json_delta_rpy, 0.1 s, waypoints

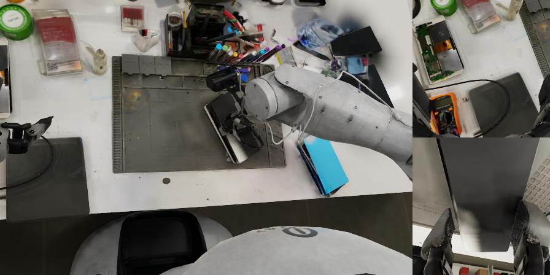R 371 -123 43, 0 -1 -100, 42 -91 1, 67. L 351 345 225, 76 -22 -61, -28 -96 0, 120. Camera 154 199 856, 22 -28 -93, -6 -96 28

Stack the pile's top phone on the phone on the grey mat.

{"right": {"position": {"x": -1.5, "y": 3.0, "z": -2.8}, "rotation": {"roll": 0.6, "pitch": 0.1, "yaw": 1.2}, "grip": 0.41}}
